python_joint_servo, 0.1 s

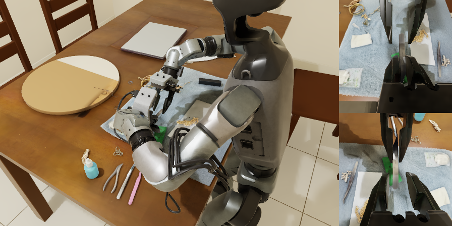R joints -67 -39 47 -12 28 49 52, 256 29 89, -3 67 -74, 100 4 -1, 26. L joints -42 63 -32 -13 -33 28 -59, 250 68 83, 2 -78 -62, -100 -5 3, 9. Camera -87 554 661, 37 -63 -68, -87 -50 0
right.servo_j([-1.172, -0.672, 0.815, -0.210, 0.486, 0.861, 0.899])
right.gripper.move(0.026)
left.servo_j([-0.739, 1.094, -0.558, -0.222, -0.584, 0.481, -1.034])
left.gripper.move(0.009)

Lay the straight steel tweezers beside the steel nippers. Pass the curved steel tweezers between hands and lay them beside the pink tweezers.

right.servo_j([-1.168, -0.675, 0.815, -0.215, 0.487, 0.873, 0.899])
right.gripper.move(0.027)
left.servo_j([-0.744, 1.095, -0.552, -0.213, -0.585, 0.467, -1.043])
left.gripper.move(0.000)
